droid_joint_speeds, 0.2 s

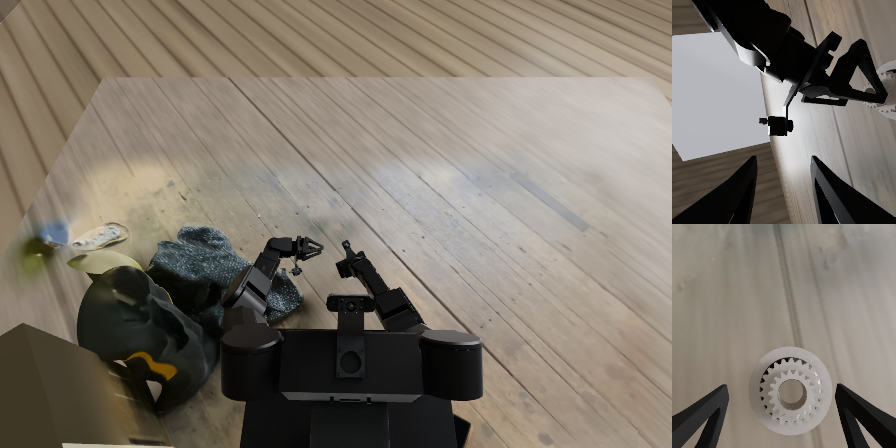R joints -27 -6 24 -38 -3 7 27, 517 -3 78, 53 30 -79, 48 -88 -1, 79. L joints 37 -18 -45 30 -63 33 70, 501 106 219, 9 -97 -24, 7 25 -97, 39. Camera -152 13 1442, 53 2 -85, 1 -100 -2

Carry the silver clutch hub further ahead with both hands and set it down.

[0.04, 0.02, 0.00, -0.50, -0.01, 0.00, 0.44, 0.20, 0.00, 0.00, 0.00, 0.00, 0.00, 0.00, 0.00, 0.60]
